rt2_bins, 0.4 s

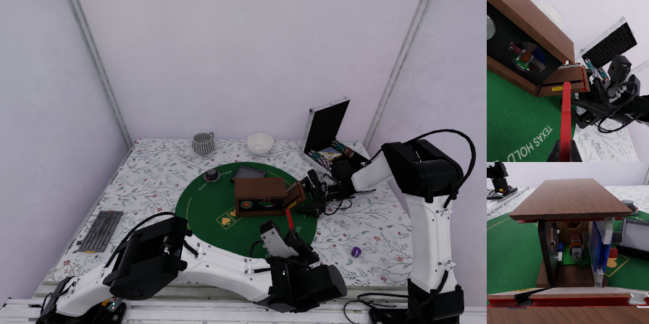R 359 -168 41, -7 98 -18, 100 7 -2, 95. L 188 -127 98, 98 -12 -18, 4 -71 71, 7. Camera -167 -1 655, 76 2 -65, 2 -100 0

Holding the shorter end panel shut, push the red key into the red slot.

0 128 128 128 128 128 128 0 128 128 128 128 128 128 255
